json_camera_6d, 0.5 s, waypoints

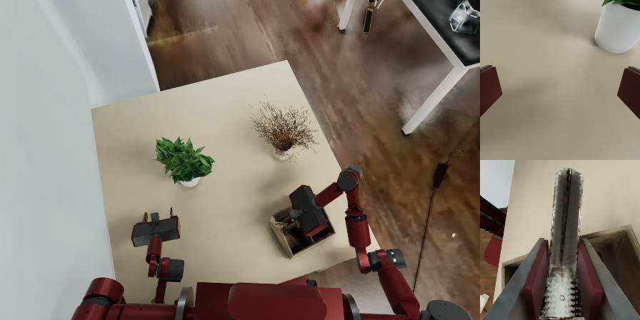R 171 238 1194, -59 59 55, -26 -79 56, 21. L -311 207 1252, -15 -42 90, 98 -17 8, 92. Camera 1321, 0 -44 -90
{"right": {"position": [0.171, 0.238, 1.194], "rotation": [-0.766, -0.184, -0.617, -0.262, -0.786, 0.560], "gripper": 0.021}, "left": {"position": [-0.311, 0.207, 1.252], "rotation": [-0.122, -0.891, -0.437, 0.981, -0.175, 0.082], "gripper": 0.092}}

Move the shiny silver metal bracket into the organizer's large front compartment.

{"right": {"position": [0.171, 0.238, 1.194], "rotation": [-0.766, -0.184, -0.617, -0.262, -0.786, 0.560], "gripper": 0.044}, "left": {"position": [-0.311, 0.207, 1.252], "rotation": [-0.123, -0.891, -0.437, 0.981, -0.175, 0.081], "gripper": 0.092}}
